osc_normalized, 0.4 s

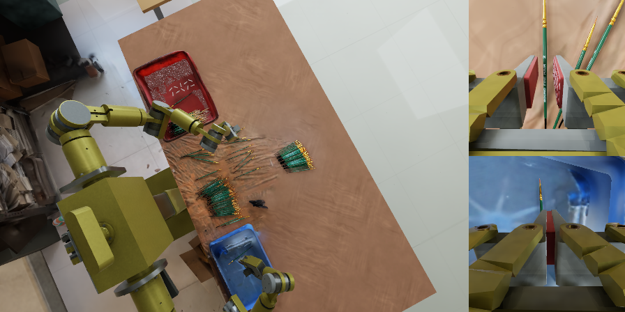R 259 -418 75, -45 14 -88, -10 97 20, 0. L 529 172 20, 21 2 -98, 9 -100 0, 16. Camera 426 -26 1287, 4 7 -100, 89 -46 0

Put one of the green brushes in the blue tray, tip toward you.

[0.004, 0.004, -0.024, 0.000, 0.000, 0.000, 1.00, -0.001, 0.003, -0.004, 0.001, -0.001, 0.007, 0.56]
